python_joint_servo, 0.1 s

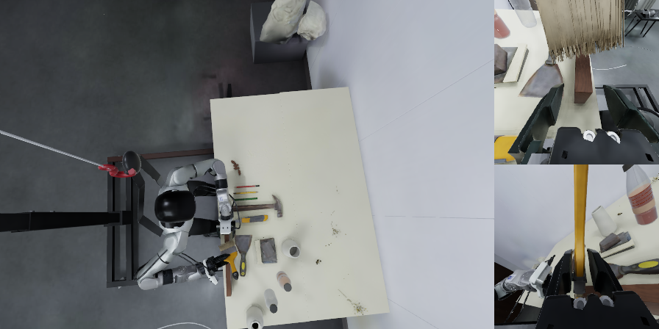R joints 57 -48 -27 -42 96 -8 26, 191 -233 162, 96 27 0, 21 -73 -65, 20. L joints -74 27 -74 -11 -60 29 -7, 181 -154 57, -7 -86 -51, -100 7 3, 58. Camera 283 -45 1360, 3 18 -98, 99 -11 1
right.servo_j([0.993, -0.843, -0.463, -0.726, 1.680, -0.132, 0.454])
right.gripper.move(0.020)
left.servo_j([-1.292, 0.464, -1.298, -0.195, -1.052, 0.507, -0.118])
left.gripper.move(0.058)

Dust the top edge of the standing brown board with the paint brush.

right.gripper.move(0.000)
left.servo_j([-1.289, 0.430, -1.314, -0.162, -1.027, 0.494, -0.115])
left.gripper.move(0.056)
